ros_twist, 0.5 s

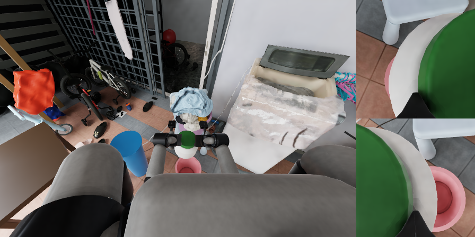R 475 -63 645, 53 24 -82, 14 -97 -19, 0. L 476 71 650, 53 -25 -81, -14 -97 21, 0. Base. Camera 62 59 1281, 69 0 -73, 1 -100 0

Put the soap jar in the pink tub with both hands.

right_twist: {linear: {x: 0.003, y: 0.017, z: 0.012}, angular: {x: 0.05, y: -0.02, z: 0.02}}
right_gripper: {position: 0.000}
left_twist: {linear: {x: 0.000, y: -0.010, z: 0.005}, angular: {x: -0.03, y: 0.00, z: -0.02}}
left_gripper: {position: 0.000}
cmd_vel: {linear: {x: -0.010, y: -0.032}, angular: {z: -0.061}}
